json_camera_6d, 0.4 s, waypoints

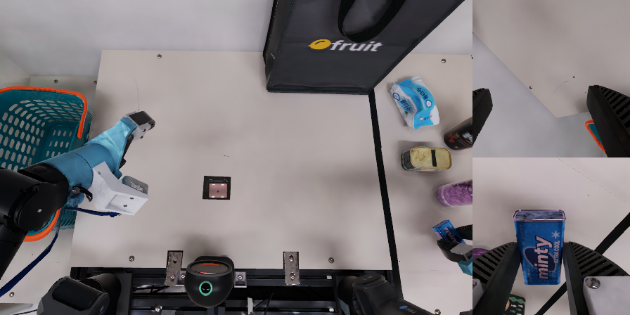R 485 182 625, -11 12 99, -87 46 -16, 40. L -199 -27 532, 19 -30 94, -67 66 34, 92. Camera 860, 1 -26 -96
{"right": {"position": [0.485, 0.182, 0.625], "rotation": [0.475, 0.879, -0.053, -0.873, 0.462, -0.157], "gripper": 0.040}, "left": {"position": [-0.199, -0.027, 0.532], "rotation": [0.723, 0.687, 0.076, -0.666, 0.663, 0.343], "gripper": 0.092}}

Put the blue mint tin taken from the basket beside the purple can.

{"right": {"position": [0.517, 0.187, 0.654], "rotation": [0.433, 0.900, -0.039, -0.895, 0.425, -0.138], "gripper": 0.000}, "left": {"position": [-0.199, -0.027, 0.532], "rotation": [0.723, 0.687, 0.076, -0.666, 0.663, 0.342], "gripper": 0.092}}
